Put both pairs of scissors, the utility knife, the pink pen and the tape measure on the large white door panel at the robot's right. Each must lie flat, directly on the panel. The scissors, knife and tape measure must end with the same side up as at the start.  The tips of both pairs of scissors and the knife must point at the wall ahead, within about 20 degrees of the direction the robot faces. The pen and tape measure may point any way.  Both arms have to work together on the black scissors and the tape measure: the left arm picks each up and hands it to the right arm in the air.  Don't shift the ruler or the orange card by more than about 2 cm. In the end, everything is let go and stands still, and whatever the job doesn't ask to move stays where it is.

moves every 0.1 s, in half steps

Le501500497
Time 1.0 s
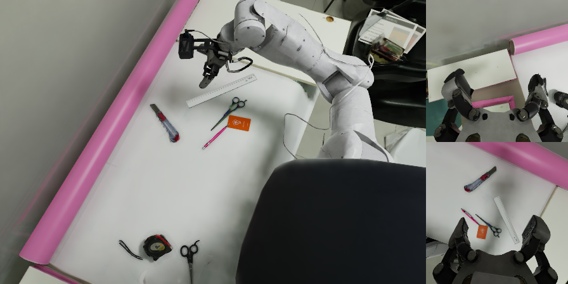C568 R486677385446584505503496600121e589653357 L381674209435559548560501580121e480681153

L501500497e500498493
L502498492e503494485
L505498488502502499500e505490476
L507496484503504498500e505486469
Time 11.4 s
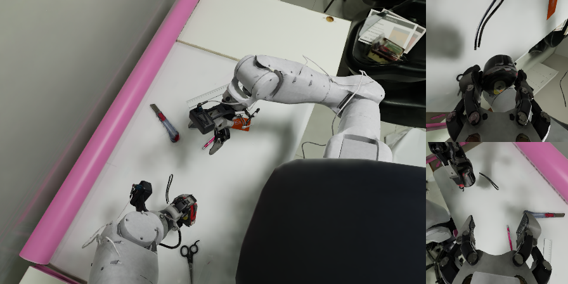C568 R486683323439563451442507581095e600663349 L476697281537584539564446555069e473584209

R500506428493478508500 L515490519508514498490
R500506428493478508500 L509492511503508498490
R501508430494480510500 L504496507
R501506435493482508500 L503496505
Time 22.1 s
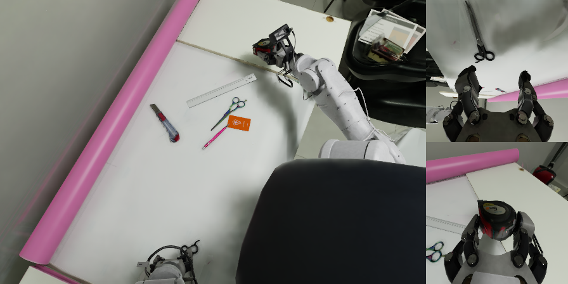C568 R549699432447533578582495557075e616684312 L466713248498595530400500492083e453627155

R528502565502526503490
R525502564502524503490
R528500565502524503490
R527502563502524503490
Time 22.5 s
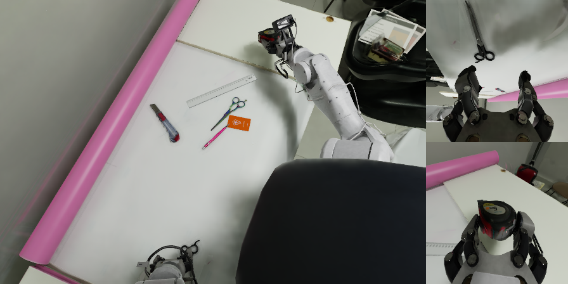C568 R555699445462530587591497541075e611685318 L466713248498595530400500492083e453627155

R525502564501524502490
R525504564501524502490
R526502566502524503490
R527508563502526503490
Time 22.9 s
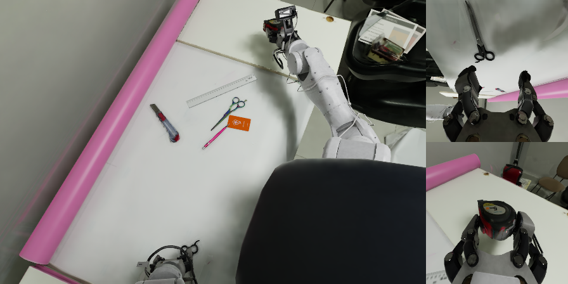C568 R562700459478529593597498523075e604685326 L466713248498595530400500492083e453627155

R527510563502526503490
R523520560501522502490
R525526559501522502490
R513518534501514502490
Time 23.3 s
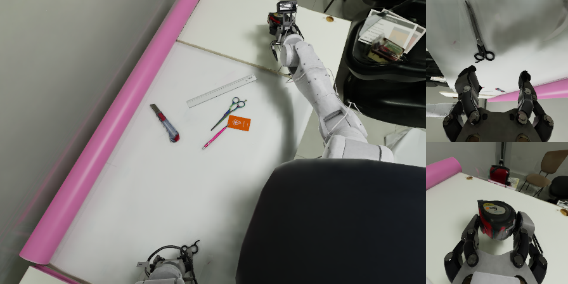C568 R568704470493527596600500507075e595684334 L466713248498595530400500492083e453627155

R506524522501508502490
R509532523500508500490
R509538520497508499490
R503518512
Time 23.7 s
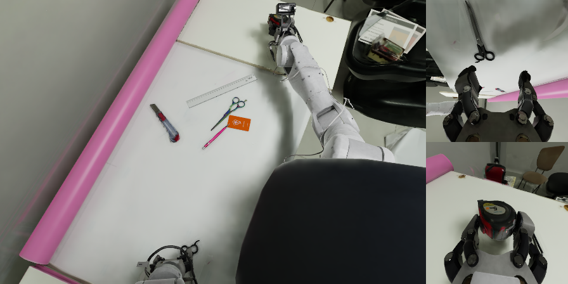C568 R569710474498527596600500502075e591684337 L466713248498595530400500492083e453627155

R499516505
R499518503
R498522501
R497520499
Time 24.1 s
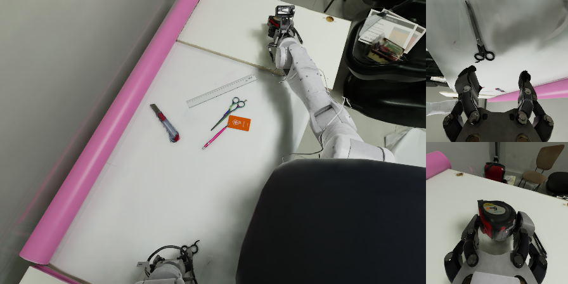C568 R570713475499527596600500501075e589684338 L466713248498595530400500492083e453627155

R497516499
R497514499
R498514501
R497514499
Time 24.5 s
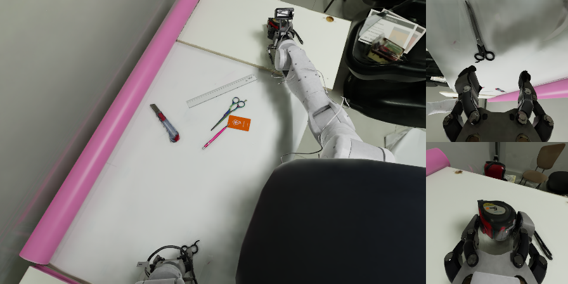C568 R570716475499527596600500501075e588684338 L466713248498595530400500492083e453627155

R499514498
R497508499
R497504499
hold
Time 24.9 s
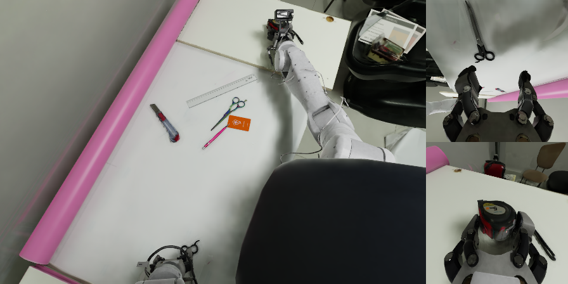C568 R570717475499527596600500501075e587684338 L466713248498595530400500492083e453627155

hold
hold
R498502501502500499522
R498502501500500500522
R499504498498500501518
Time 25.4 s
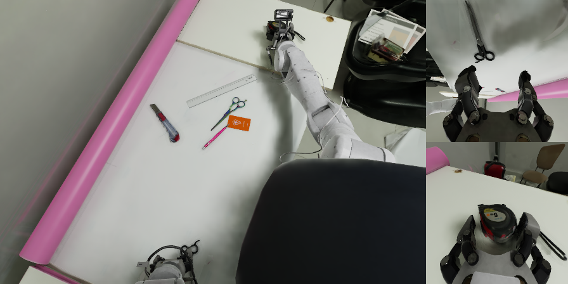C568 R569717475499527596600500501094e587684338 L466713248498595530400500492083e453627155

hold
hold
hold
hold
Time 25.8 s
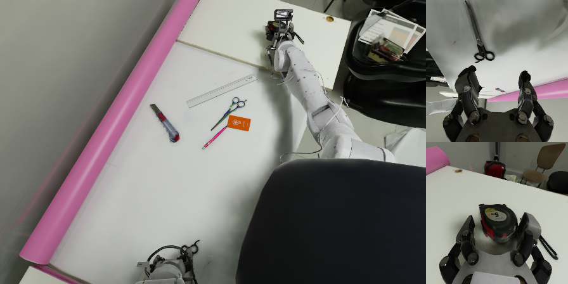C568 R569717475499527596600500501095e588684338 L466713248498595530400500492083e453627155

R501482497
R501460495
R501432486
R502420476
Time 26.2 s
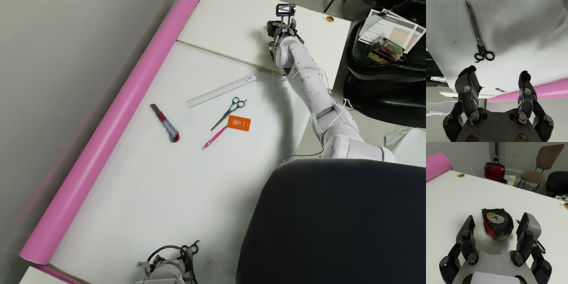C568 R569708472499528596600501501095e592684336 L466713248498595530400500492083e453627155

R500418468
R501422465
R500452479
R500482493
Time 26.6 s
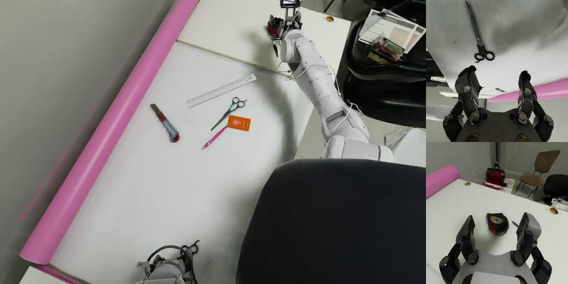C568 R569696467498527596600501501096e598684333 L466713248498595530400500492083e453627155

hold
hold
hold
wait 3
L518514494501502502460
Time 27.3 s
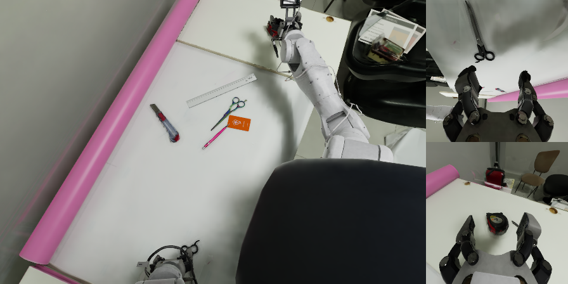C568 R569696467499527596600500501096e598684333 L466714248498595530400500492077e453627155

L535528489501502502460
L547538485499502498462
L541536488499502498481e496496516
L529526490499502498492e496490516
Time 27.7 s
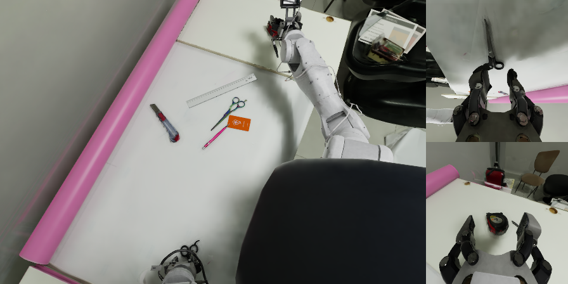C568 R569696467499527596600500501096e598684333 L473720245498595530400500492034e453629156

L517522490
L512520493
L514520492
L510518494
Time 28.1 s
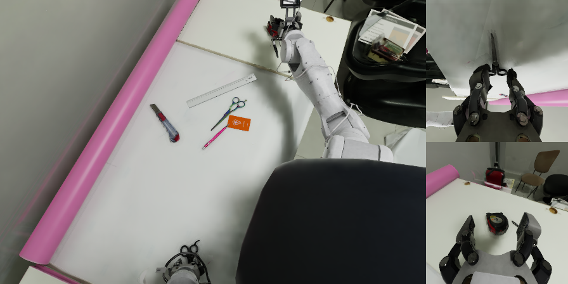C568 R569696467499527596600500501096e598684333 L475724244498595530400500493033e453629157

L510516494
L507510496e498492508
L505508497e496488509
L501506497
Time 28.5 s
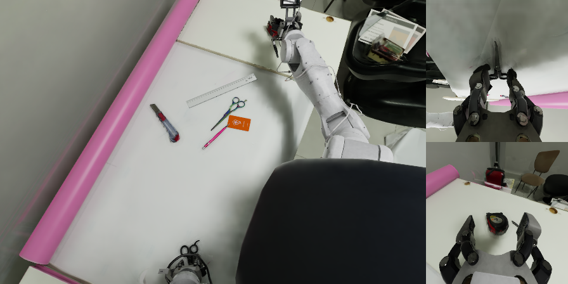C568 R569696467499527596600500501096e598684333 L476726243498595530400501493033e452629158

L501506497
L499506498
L499506498
L502506499
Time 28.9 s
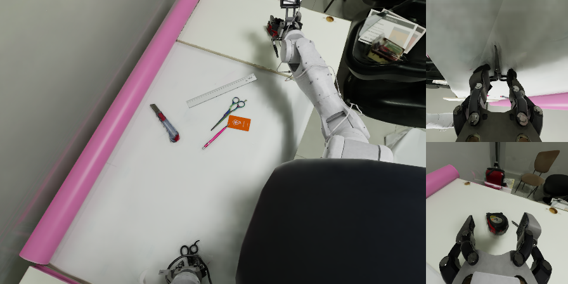C568 R569696467499527596600500501096e598684333 L476727242498596530400501493033e452629158

L502504499
hold
hold
hold
L500502500501500502467
